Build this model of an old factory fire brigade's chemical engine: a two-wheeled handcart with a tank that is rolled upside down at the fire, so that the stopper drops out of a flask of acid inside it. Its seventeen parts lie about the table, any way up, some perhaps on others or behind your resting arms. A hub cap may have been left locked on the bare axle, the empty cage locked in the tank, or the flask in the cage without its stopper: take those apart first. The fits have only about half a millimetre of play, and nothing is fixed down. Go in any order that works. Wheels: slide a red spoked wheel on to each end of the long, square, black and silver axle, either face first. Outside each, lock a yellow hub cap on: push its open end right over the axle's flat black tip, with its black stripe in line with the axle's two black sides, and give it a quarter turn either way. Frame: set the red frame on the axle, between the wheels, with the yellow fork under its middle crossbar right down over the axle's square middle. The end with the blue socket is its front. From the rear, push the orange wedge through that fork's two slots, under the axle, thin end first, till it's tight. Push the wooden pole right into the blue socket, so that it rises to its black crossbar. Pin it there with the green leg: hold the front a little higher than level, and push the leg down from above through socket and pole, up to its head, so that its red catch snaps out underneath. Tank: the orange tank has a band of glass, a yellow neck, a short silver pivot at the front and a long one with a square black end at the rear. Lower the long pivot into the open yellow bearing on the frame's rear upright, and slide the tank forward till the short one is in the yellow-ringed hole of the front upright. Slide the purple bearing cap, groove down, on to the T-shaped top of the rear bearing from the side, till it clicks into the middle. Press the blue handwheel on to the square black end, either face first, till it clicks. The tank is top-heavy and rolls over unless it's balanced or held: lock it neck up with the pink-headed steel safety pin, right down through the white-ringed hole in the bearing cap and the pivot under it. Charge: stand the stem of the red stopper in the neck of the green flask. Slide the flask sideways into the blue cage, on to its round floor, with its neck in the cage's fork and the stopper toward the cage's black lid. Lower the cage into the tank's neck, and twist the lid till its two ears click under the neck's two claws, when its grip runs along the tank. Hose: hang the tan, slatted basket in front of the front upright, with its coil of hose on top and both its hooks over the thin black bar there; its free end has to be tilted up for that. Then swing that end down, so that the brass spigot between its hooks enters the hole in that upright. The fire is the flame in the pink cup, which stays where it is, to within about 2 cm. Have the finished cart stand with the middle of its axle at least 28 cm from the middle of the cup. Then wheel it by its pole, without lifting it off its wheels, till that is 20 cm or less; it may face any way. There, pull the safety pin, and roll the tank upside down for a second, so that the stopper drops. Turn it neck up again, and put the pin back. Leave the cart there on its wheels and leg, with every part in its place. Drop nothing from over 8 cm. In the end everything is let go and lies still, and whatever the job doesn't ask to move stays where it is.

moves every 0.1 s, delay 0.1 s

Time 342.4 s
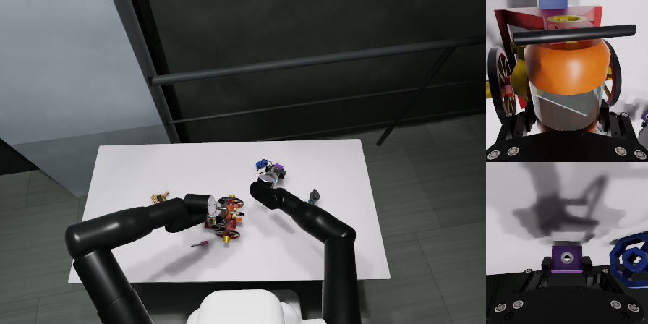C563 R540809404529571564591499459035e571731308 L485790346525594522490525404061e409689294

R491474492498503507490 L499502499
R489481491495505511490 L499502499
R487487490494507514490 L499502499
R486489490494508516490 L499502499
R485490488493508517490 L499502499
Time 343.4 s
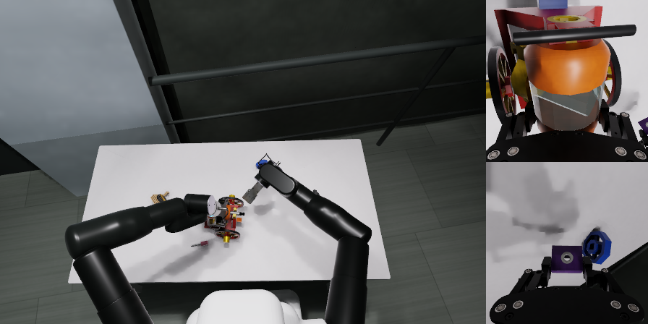C563 R527797391502591541571527435035e581726307 L485790346525594522490525404061e409689294

R486492487492509516490 L499502499
R486493486492509516490 L499502499
R486493486492509515490e509497497 L499502499
R486493486492510515490e509496497 L499502499
R487490489493510514490 L499502499
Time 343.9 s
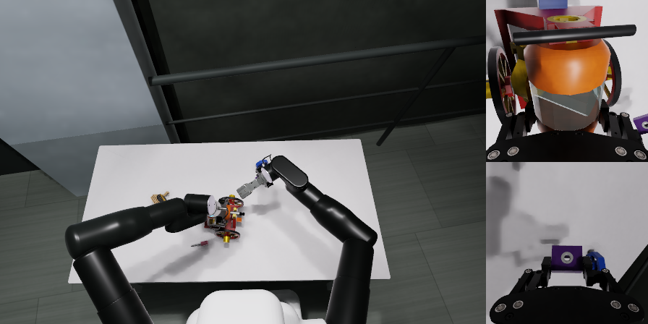C563 R520794384483594528552533421035e584727306 L485790346525594522490525404061e409689294

R486490488493510515490 L499502499
R485493486492510515490 L499502499
R485494486491509515490 L499502499
R484493486491509515490e508502495 L499502499
R485492486491510514490e509501495 L499502499
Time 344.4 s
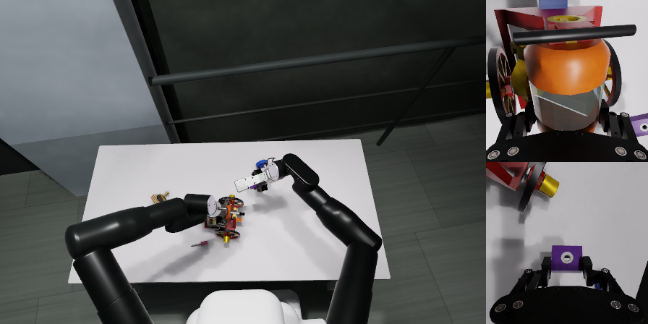C563 R511789376460590518526530408035e588730303 L485790346525594522490525404061e409689294

R487492486491510513490 L499502499
R485492486491510514490 L499502499
R485493485490509514490 L499502499
R484493484489509514490 L499502499
R484492485489509514490 L499502499
